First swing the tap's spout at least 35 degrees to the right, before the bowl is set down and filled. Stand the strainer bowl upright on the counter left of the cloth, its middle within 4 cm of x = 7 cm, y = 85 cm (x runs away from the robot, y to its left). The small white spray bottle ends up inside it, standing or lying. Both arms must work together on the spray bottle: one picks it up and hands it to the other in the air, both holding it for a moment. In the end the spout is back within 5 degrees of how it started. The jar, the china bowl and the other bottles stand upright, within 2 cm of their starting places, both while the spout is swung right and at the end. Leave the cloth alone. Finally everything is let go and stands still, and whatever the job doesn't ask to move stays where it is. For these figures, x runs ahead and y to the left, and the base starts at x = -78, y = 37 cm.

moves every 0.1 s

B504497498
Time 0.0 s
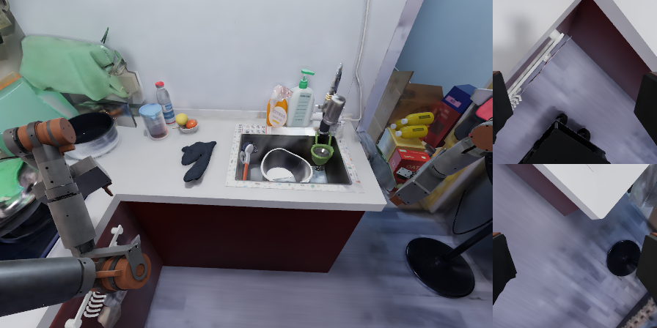C545 R614641360501595530578480560072e653622296 L385646359497597523576487564072e419630299 E500545

R499502498 L501502497 B509495498
R499502498 L501502497 B513493498
R499502498 L501502498 B516491499
L501502498 B517490498
L501502498 B517490498
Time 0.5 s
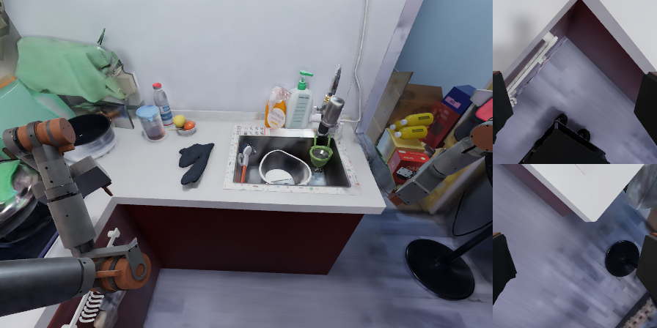C545 R613641360501595530578480560072e652622297 L384646360497597523576487564072e418630300 E500545

L500501498 B517490498
B516490498
B516490498
B516490498
B517490498
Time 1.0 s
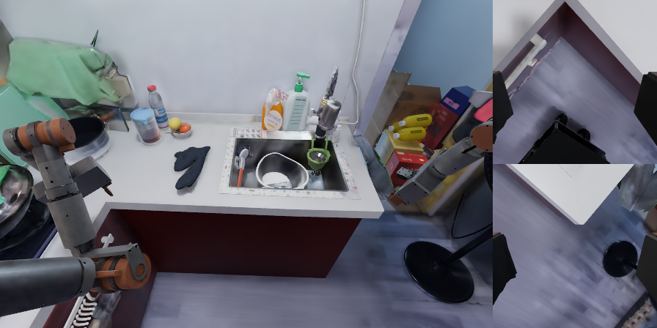C544 R616638361501595530578480560072e655619297 L387643360497597523576487564072e421627300 E500545

B517490498
B517490498
B517490499
B517490498
B517490498
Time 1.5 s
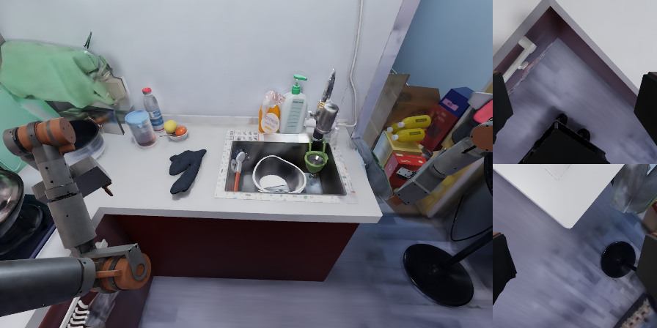C545 R616640360501595530578480560072e654621297 L387645359497597523576487564072e421630300 E500545

B517490498
B517491498
B516491499
B516491499
B516490498
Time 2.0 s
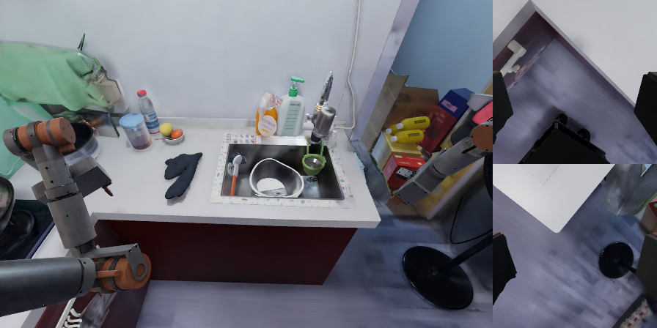C545 R614640359501595530578480559072e652621296 L385645359498597523576487563072e419629300 E500545

B517490498
B517490498
B517490498
B517490498
B517490498
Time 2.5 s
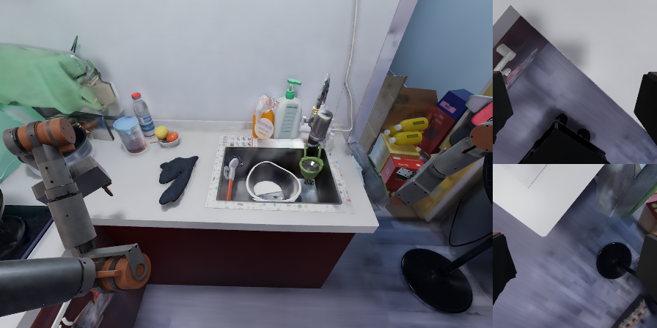C544 R615636363501595530578480560072e653617300 L386641361497597523576487564072e420625302 E500545

B517490498
B517490498
B517490498
B516490498
B516490499
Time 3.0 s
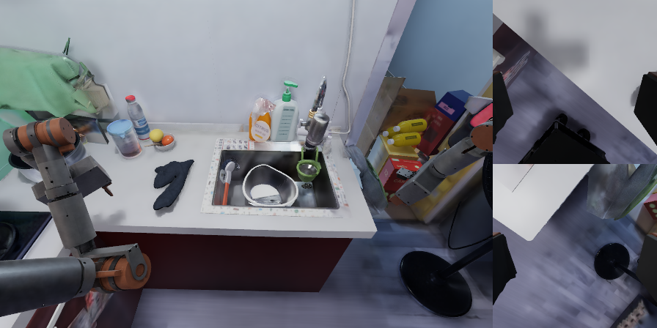C545 R616637356502595530578480559072e655618292 L388642356498597523576487563072e421626296 E500545

B516490499
B517490498
B517490498
B517490498
B517490498
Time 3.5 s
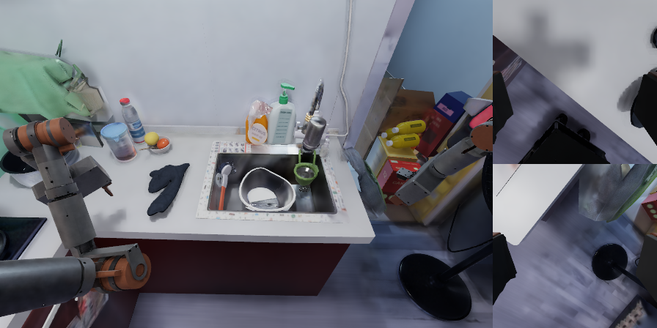C545 R613640357502595530578480559072e651621293 L384645360498597523577487563072e418630300 E500545

B517490498
B517490498
B517490498
B516491499
B516491499
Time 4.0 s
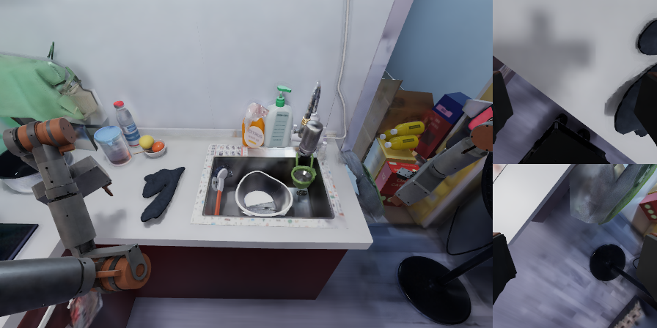C544 R616638359501595530578480560072e655619295 L387643358498597523576487564072e421628298 E500545

B516491498
B517490498
B517490498
B517490498
B517490498
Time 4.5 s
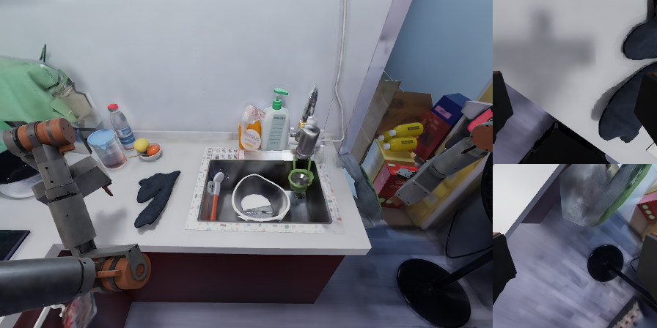C544 R615635359501595530578480560072e653616295 L386640358498597523576487563072e420624299 E500545

B517490499
B517490499
B517490498
B517490498
B517490498
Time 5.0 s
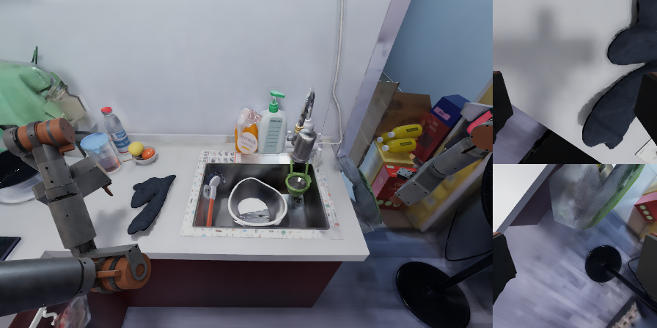C544 R616639359501595530577480560072e655620296 L388644357497597523576487564072e422629297 E500545

B516490498
B516490498
B516490498
B517490498
B517490498
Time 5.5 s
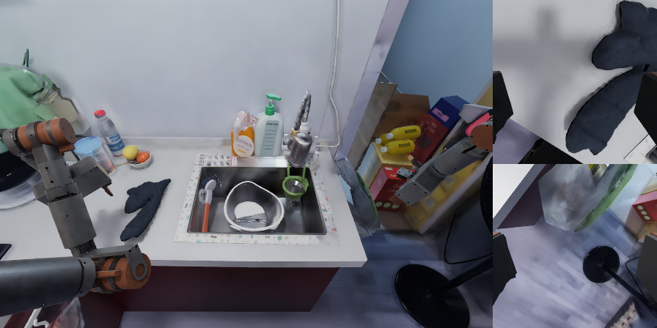C545 R616639361501595530577480560072e655620297 L387644359497597523576487564072e422629299 E500545

B517490499
B513493499
B508495499
hold
hold
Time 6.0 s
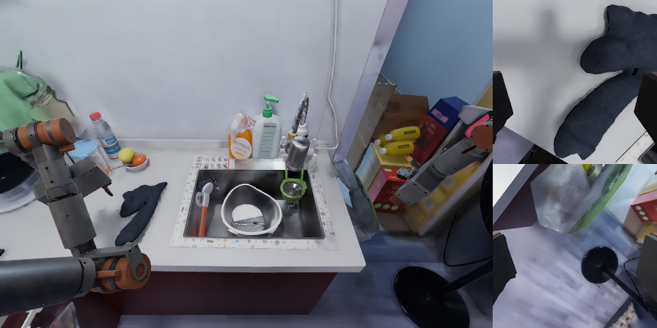C545 R613639360501595530578480560072e652620297 L384644359498597523576487564072e419628299 E500545

hold
hold
L506498503501503501460
L512496505503505501460
L524492509506510502469
L536489514509516503484
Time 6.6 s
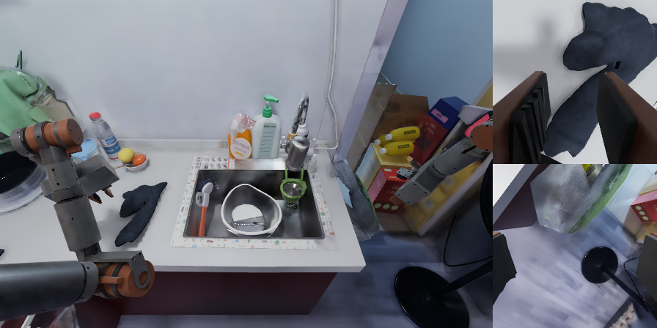C545 R613639360501595530578480560072e652620297 L392641362498595530583485553025e421629297 E500545

L547486518511520504494e504509486
L553484519513523504500e497511487
L554484520514525505500
L555484520513524505500
L556483520513524505500e487507498
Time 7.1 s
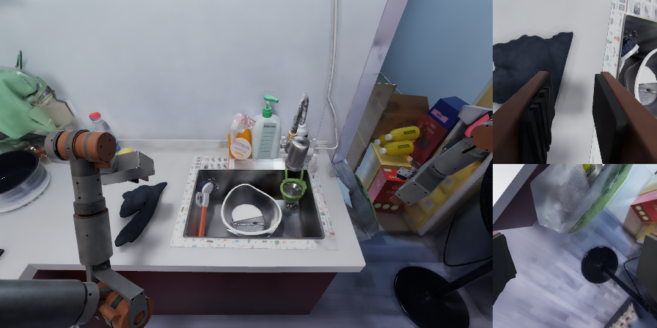C545 R613639360501595530578480560072e652620297 L421632373509585552599485508022e423632292 E500545

L555483520513524505500e477508504
L553484519513524506500
L553484518514523505500
L555486513513523503500e477502510
L556488508512523503500e470501514
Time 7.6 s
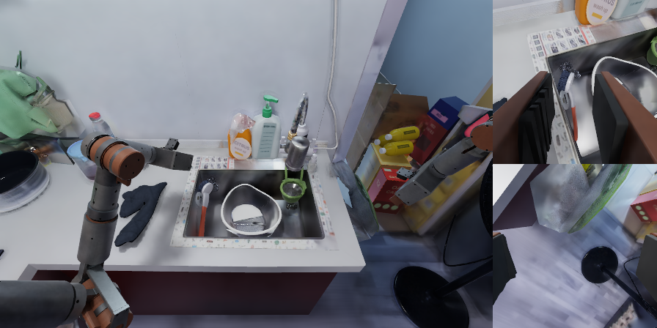C545 R613639360501595530578480560072e652620297 L449623382528572563594495465022e414634295 E500545

L556490501511522498500
L559492496508522492500
L560495492507521492500e483502503
L560495488508521492500e479501506
L558496487508521492500
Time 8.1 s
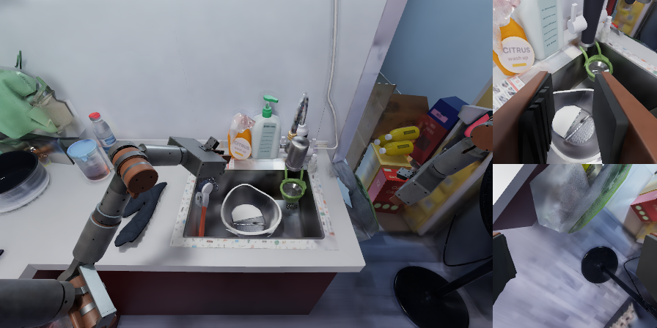C545 R613639360501595530578480560072e652620297 L486618379564553555567496426022e405635298 E500545

L557496488507520492500
L556497488507520492500e491494512
L555497488507520492500e490490517
L543498491506516494500
L535497493504512495500
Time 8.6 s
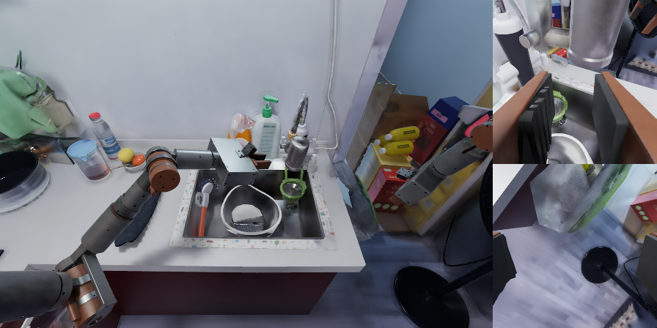C545 R613639360501595530578480560072e652620297 L514616372587537534537499407022e403632302 E500545

L523498495502508497500
L514499497502505498500e495492511
L507499499e494495508
hold
hold
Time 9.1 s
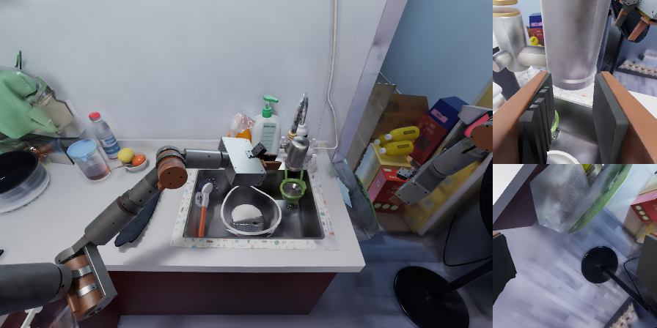C545 R613639360501595530578480560072e652620297 L520615371590533529531500405022e403629306 E500545

hold
L506500502
L513500504
L522499503500499500500
L529499501500498500500
L535499498499497500500e523491504
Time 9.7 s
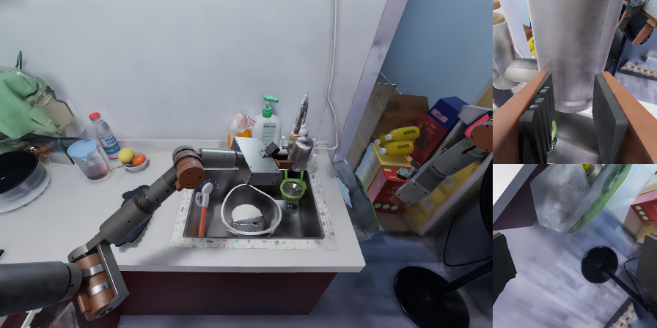C545 R613639360501595530578480560072e652620297 L530616372589534531533499406021e412627306 E500545

L537499497499497500500e522489505
L536500499501497501500
L537499500500496500500
L537498502500496499500e526485503
L536499504500496500500e523481508
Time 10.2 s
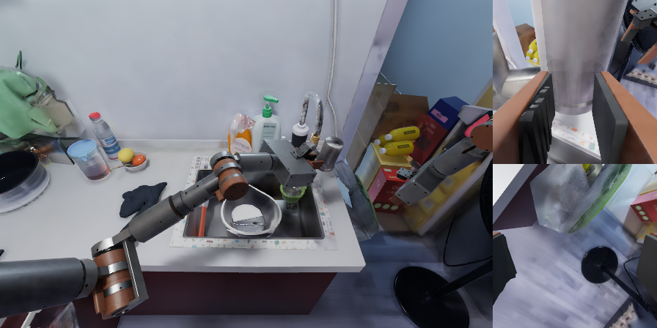C545 R613639360501595530578480560072e652620297 L549616372587533536539499408021e425622306 E500545

L534500508500496501500
L534499509500496500500
L525498505
L515498502500499500500e504484512
L507498502
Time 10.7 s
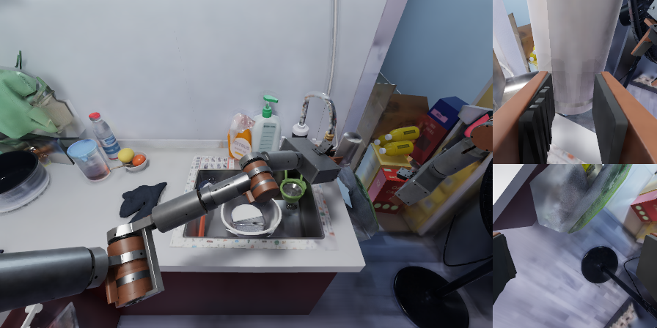C545 R613639360501595530578480560072e652620297 L563616376584534542545498411021e435612309 E500545

hold
hold
hold
L493501498500498501500
L487502496499497502500
L473504491497495504500e479510505
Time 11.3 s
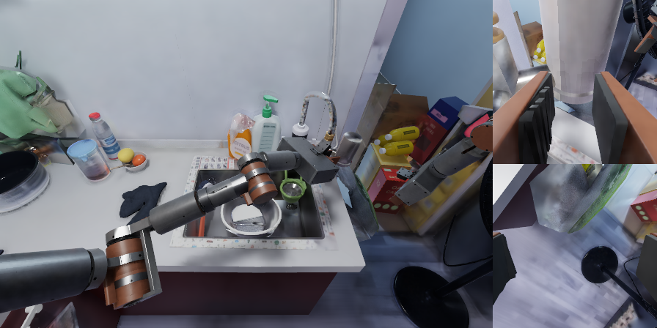C545 R613639360501595530578480560072e652620297 L561615376583535544547500412021e434613309 E500545

L460506487496493506500e471513507
L450509484496492508500
L442512483494490509500
L446514487489487507500
L452517491485485505500
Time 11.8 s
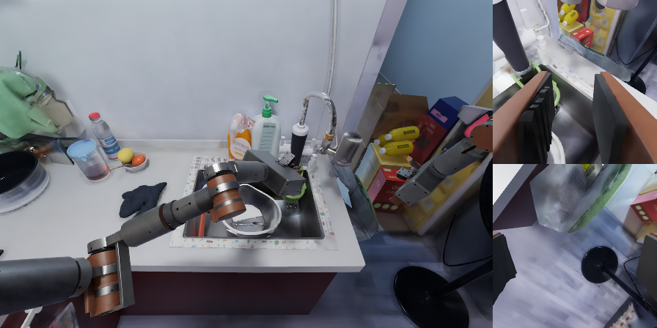C545 R613639360501595530578480560072e652620297 L533622368566553552563497423021e421622308 E500545

L457520494483483503500e494507495
L459521498481481501500e495503498
L459523500480481501532
L460524500480480501532
L461524500480480501512e494499504
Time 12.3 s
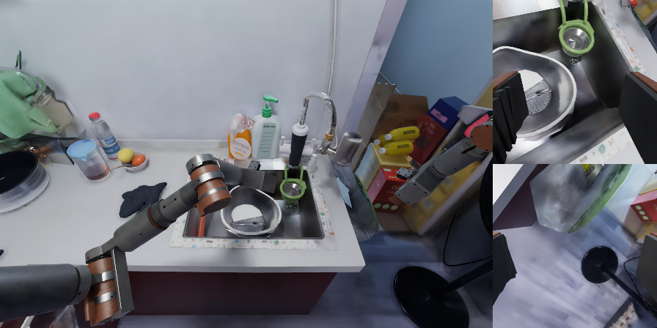C545 R613639360501595530578480560072e652620297 L509634367544575549587478456053e420626305 E500545

L461524500480480501500e489496510
L459523502481480502500
L460524501480480501500
L460524501480480501500e489497507
L460524500480480501500e485496511
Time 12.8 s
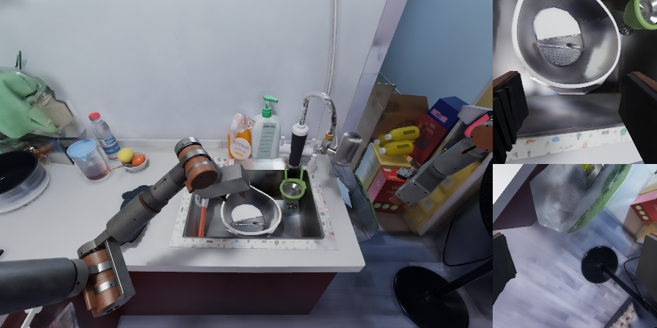C545 R613639360501595530578480560072e652620297 L485650367526593527596471507053e415625308 E500545

L464526502480481502500
L470528502480481502500
L478532503487483501500
L487535504494487500500e486506498
L495541503497489500500e486508497
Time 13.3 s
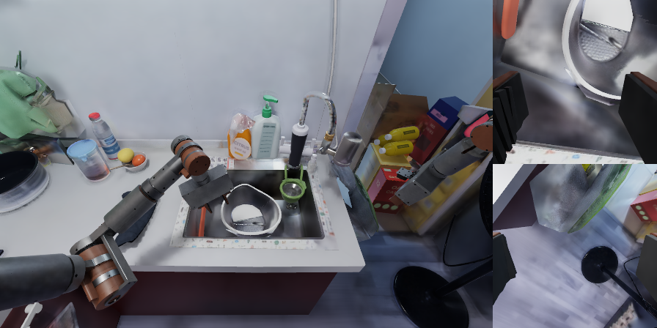C545 R613639360501595530578480560072e652620297 L473667369519598510588478543053e412625308 E500545

L500543505499490500500
L504541503499492500500
L506537503500493500500
L504525502500495501500
L502515500499497501500e494498505
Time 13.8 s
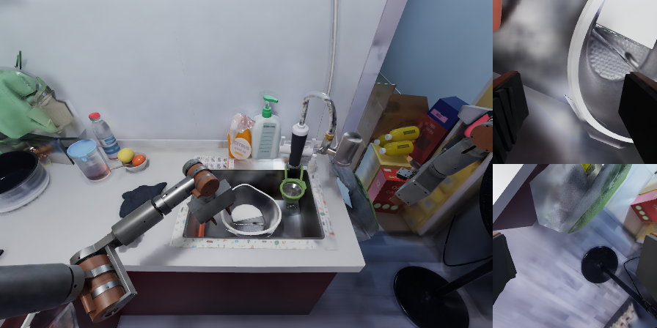C545 R613639360501595530578480560072e652620297 L475685370517598511581479554053e412628305 E500545

L501507499e491498506
hold
hold
hold
L501504501
L501509501
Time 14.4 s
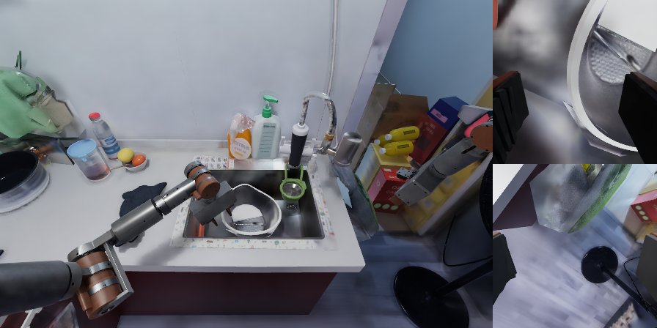C545 R613639360501595530578480560072e652620297 L475688371517598511581480555053e410628306 E500545

L502515502
L504520502e497498504
L504521502e496497505
L502521502
L502515501
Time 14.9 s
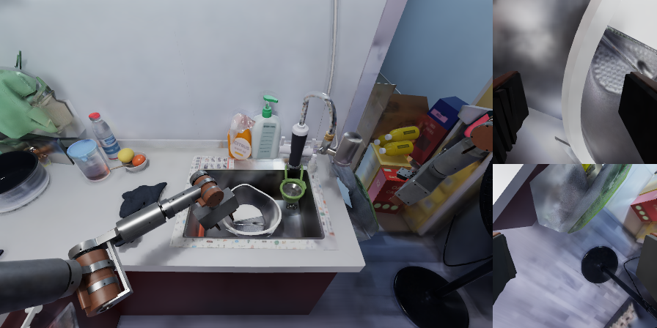C545 R613639360501595530578480560072e652620297 L477698372517598511581480556053e410627307 E500545

L502510501
L501505500500500500460
L500501499500500500460e495499503
L500500500500500500468e495499503
L499500501501500500482
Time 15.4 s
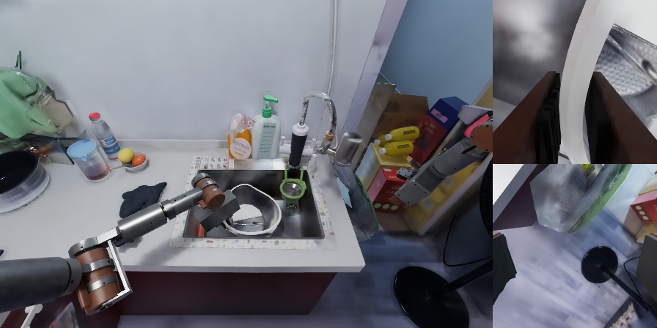C545 R613639360501595530578480560072e652620297 L477700372517598511581480555013e410626308 E500545

L500500500500500500488
L500500499500500500488
L499499501500500500488
L500500500
hold
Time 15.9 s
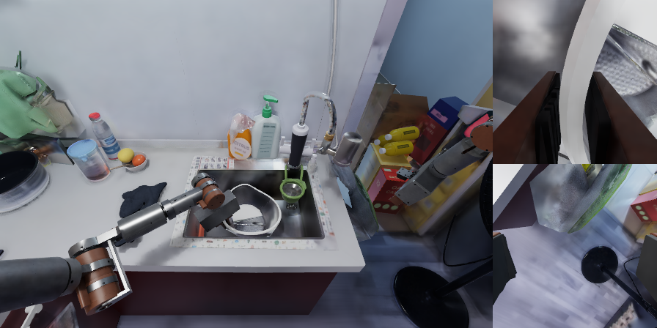C545 R613639360501595530578480560072e652620297 L477700372517598511581480555013e410626308 E500545

hold
hold
L500494499
L500487498
L500474497
